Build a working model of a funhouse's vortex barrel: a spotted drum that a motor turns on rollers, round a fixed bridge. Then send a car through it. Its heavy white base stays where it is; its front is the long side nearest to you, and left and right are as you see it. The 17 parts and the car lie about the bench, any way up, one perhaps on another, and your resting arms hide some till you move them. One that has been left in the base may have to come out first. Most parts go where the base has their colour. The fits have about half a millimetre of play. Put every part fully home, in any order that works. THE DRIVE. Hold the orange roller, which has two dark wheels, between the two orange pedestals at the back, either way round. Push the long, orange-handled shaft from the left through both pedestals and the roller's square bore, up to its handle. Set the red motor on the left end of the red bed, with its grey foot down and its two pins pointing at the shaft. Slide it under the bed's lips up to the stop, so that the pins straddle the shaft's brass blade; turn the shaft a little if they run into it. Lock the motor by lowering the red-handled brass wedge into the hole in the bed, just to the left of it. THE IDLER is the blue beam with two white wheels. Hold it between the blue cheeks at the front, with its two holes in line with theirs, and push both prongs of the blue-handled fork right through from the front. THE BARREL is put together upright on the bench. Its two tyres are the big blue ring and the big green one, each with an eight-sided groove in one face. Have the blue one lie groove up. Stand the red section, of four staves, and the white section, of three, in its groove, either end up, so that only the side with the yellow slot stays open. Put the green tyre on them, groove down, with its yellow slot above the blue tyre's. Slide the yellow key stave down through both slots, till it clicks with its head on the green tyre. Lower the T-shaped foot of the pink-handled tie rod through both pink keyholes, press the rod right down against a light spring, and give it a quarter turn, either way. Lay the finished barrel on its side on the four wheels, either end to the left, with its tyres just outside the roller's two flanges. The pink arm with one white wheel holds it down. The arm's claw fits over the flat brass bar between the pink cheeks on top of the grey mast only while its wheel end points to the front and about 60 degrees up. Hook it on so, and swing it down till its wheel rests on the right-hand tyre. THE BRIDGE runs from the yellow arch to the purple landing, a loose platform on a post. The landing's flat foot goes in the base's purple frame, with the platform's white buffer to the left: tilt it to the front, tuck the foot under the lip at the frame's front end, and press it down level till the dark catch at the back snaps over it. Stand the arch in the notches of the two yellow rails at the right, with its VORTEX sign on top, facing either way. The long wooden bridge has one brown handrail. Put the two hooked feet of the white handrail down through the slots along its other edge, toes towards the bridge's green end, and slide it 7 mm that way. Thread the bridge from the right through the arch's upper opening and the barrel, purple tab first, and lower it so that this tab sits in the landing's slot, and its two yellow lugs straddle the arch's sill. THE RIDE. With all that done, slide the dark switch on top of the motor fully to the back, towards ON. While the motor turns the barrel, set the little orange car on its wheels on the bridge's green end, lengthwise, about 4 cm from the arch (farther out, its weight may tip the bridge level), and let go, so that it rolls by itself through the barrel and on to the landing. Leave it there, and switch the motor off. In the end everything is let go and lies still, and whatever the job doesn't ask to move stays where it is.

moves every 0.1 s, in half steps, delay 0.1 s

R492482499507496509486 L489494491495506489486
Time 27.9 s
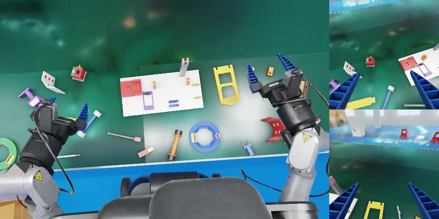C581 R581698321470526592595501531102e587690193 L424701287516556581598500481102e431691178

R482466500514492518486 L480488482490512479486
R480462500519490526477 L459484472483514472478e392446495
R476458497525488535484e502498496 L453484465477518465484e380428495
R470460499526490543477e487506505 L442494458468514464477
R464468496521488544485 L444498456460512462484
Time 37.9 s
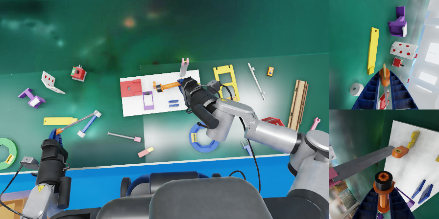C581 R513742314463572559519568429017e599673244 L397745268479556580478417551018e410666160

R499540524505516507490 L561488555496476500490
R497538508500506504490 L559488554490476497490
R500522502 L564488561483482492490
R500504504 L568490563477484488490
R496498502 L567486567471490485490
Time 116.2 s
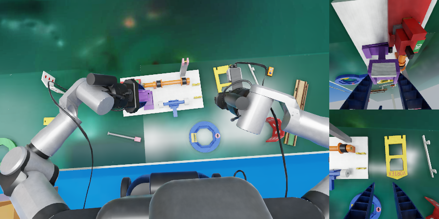C581 R557731298496594534599500511036e616650245 L481744301548586516489488599045e412671237

L499506508488498499490
L499506508488500499490
L501506508488500499490
L501506506490500499490
L500506504492500499490
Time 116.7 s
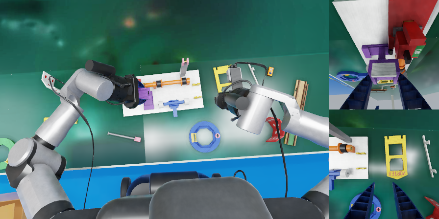C581 R557731298496594534599500511036e616650245 L481745303549587507489498599045e416670242

L500506502
L500504502
hold
hold
hold
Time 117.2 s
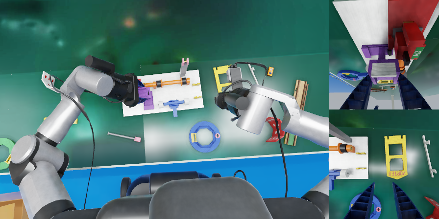C581 R557731298496594534599500511036e616650245 L481745303549587505489501599045e418670243

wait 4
L500504500498500500522
L500504500498500500522
L500502498500500500518
hold
L496492500
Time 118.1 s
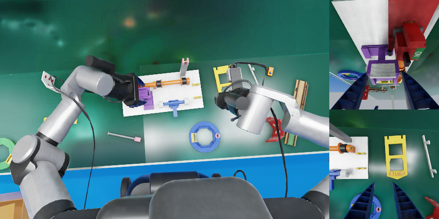C581 R557731298496594534599500511036e616650245 L481745303550587504489501599065e418670243

L488486499
L480472498
L476458497
L474458499
L476462499
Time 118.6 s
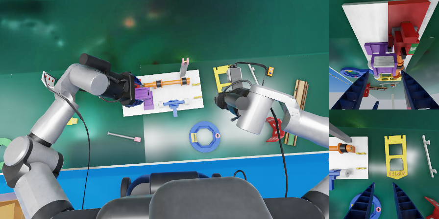C581 R557731298496594534599500511036e616650245 L477738303549587504489501599065e414668243

L486478499
L496492500
hold
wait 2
R517502492491500493500
R534504483479502488500
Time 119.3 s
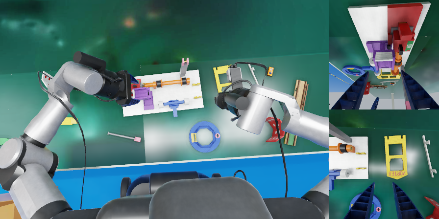C581 R558732297498595531599499512036e616649246 L476735303549587505489501599065e412666242

R553502477470506483507
R565502473462508480507
R576504468456508481507
R582506462452512483500
R593506459451518489500
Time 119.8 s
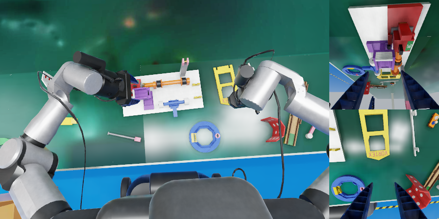C581 R575732289513599498599487508045e613646251 L476735303549587505489501599065e412666242

R595506456452520495500
R604508453457524504500
R604510451463528510500
R606508451471530511500
R600506452478530514500
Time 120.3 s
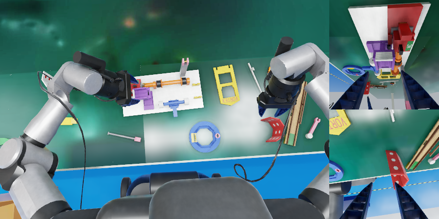C581 R603734276504590456599492493046e613646251 L476735303549587505489501599065e412666242

R581506460488526515500
R566506467493524511500
R534504481497512506500e504494498
R509502493e502492502
hold
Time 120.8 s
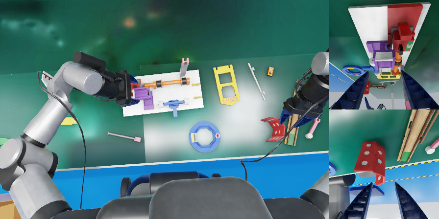C581 R616735269489587451598500479046e615647249 L476735303549587505489501599065e412666242

hold
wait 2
R499514492500500500493
R498528484500500500493
R497536476498500500488
R495538475498500500491
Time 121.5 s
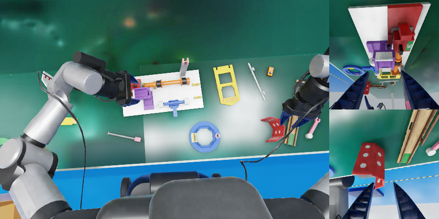C581 R616738268490587452598500479038e615647248 L476735303549587505489501599065e412666242

R490534477498498502495
R490530477
R492524483
R493518487
R495510493498500500484
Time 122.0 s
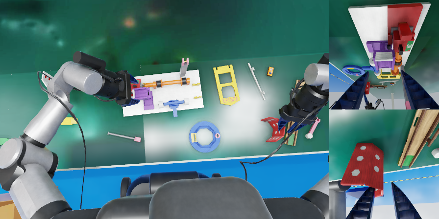C581 R616744265490587452598500479032e615650246 L476735303549587505489501599065e412666242

R494506495498500500484
R494504495498500502476
R494504495500500502484
R494504497e500494504
R496504498e499494506
